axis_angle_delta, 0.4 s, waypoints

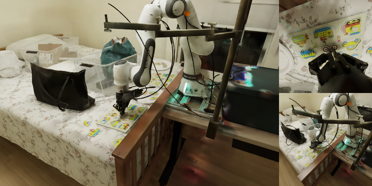R 317 408 32, 2 0 -100, 25 97 0, 12. Camera -228 1201 718, 41 -77 -49, -88 -47 0

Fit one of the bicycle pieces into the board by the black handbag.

position: 0.1 0.2 -0.4; rotation: 0.11 0.96 0.26 0.1; gripper: 0.0
